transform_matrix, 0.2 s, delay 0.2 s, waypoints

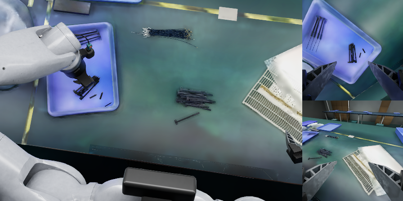R 254 -402 184, 78 29 -55, 35 -94 1, 81. L 342 280 121, 0 -1 -100, -66 -75 1, 82. Camera 91 16 1081, 21 3 -98, 13 -99 0
right matrix: 0.516 0.354 0.780 0.254 0.202 -0.935 0.291 -0.402 0.832 0.007 -0.554 0.184; gripper: 0.081
left matrix: 0.751 -0.660 0.001 0.342 -0.660 -0.751 -0.008 0.280 0.006 0.005 -1.000 0.121; gripper: 0.082

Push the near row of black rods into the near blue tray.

left matrix: 0.755 -0.656 -0.004 0.341 -0.656 -0.755 -0.001 0.283 -0.002 0.003 -1.000 0.121; gripper: 0.083
